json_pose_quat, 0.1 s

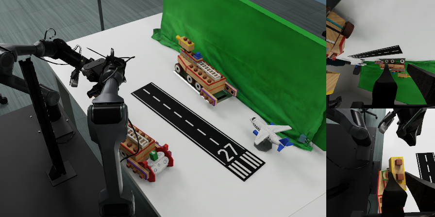R 159 102 181, -6 50 -87, 99 11 0, 31. L 237 253 132, 66 -39 -64, 44 90 -9, 52. Camera -192 -832 994, 41 62 -67, 84 -55 0
{"right": {"position": [0.159, 0.102, 0.181], "rotation": [0.192, -0.644, -0.720, -0.172], "gripper": 0.031}, "left": {"position": [0.237, 0.253, 0.132], "rotation": [0.400, 0.184, 0.888, -0.135], "gripper": 0.052}}

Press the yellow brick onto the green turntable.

{"right": {"position": [0.159, 0.101, 0.182], "rotation": [0.191, -0.643, -0.721, -0.173], "gripper": 0.000}, "left": {"gripper": 0.053}}
